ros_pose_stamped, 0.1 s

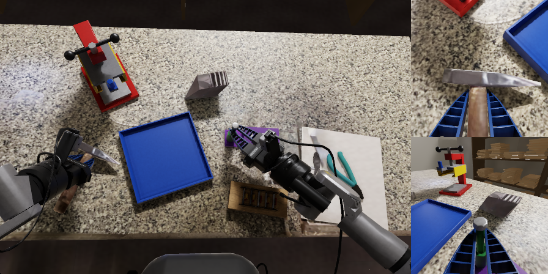R 462 -143 80, 69 70 -17, 71 -70 1, 13. L 383 290 23, 52 -19 -83, -34 -94 0, 27. Camera 156 -12 848, 34 -6 -94, -1 -100 6
right_pose: {position: {x: 0.4618, y: -0.1433, z: 0.0799}, orientation: {x: -0.704, y: -0.299, z: -0.595, w: 0.246}}
right_gripper: {position: 0.0129}
left_pose: {position: {x: 0.3831, y: 0.2902, z: 0.0227}, orientation: {x: 0.943, y: -0.163, z: 0.286, w: 0.052}}
left_gripper: {position: 0.0275}

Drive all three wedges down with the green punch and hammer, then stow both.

right_pose: {position: {x: 0.4626, y: -0.1433, z: 0.0958}, orientation: {x: -0.704, y: -0.299, z: -0.595, w: 0.247}}
right_gripper: {position: 0.0000}
left_pose: {position: {x: 0.3820, y: 0.2695, z: 0.0593}, orientation: {x: 0.943, y: -0.165, z: 0.279, w: 0.078}}
left_gripper: {position: 0.0004}
